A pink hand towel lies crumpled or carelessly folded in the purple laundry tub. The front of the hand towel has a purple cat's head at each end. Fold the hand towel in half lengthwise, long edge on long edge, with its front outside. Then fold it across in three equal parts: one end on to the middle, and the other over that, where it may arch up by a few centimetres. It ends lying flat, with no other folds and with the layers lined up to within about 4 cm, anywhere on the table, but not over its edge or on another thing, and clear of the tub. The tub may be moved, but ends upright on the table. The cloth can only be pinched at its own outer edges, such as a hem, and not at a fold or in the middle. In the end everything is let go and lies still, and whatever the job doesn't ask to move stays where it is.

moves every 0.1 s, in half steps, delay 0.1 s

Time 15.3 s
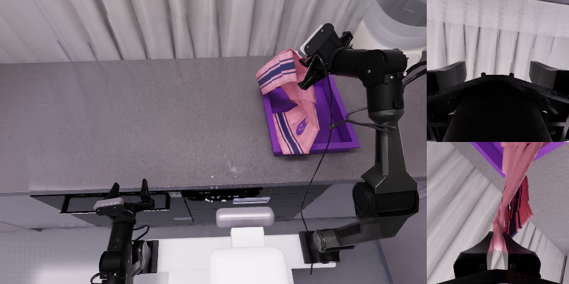C560 R557612381469558575431541440011 L431676318495522597402516491086

R478436493498512559490 L510436537471486426500
R477434494495512563490 L510432541472482420500
R475432495494510564490 L511436543474480416500
R475432497492508565490 L511436543477478417500
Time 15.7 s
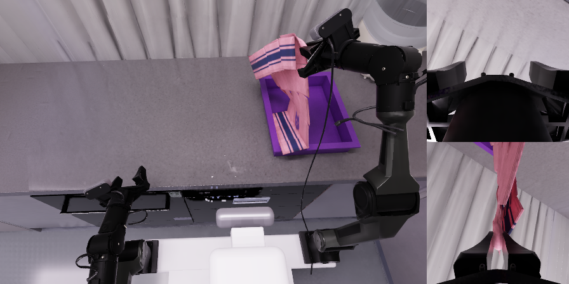C560 R553600379458547578418516446011 L432667324499540592417551477086

R473434499490504566490 L513436542479476416500
R473434499489502564490 L514434541482476417500
R470434498489500564490 L516436542482476417500
R468434495488498563490 L517436541482476417500
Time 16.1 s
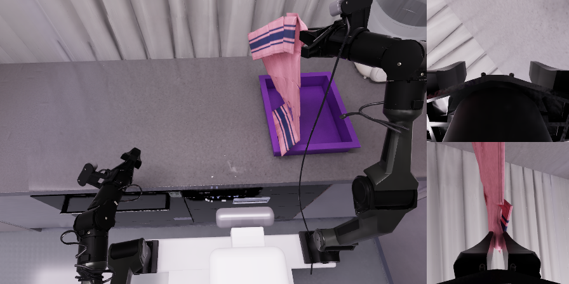C560 R549589378447534578416485449011 L433659331506550586451577459086

R455438486489500557490 L520438542481478419500
R446440480492504553490 L522438541481480419500
R427444469496506548490 L524442541481484419500
R418444458499510543490 L526442540481486419500
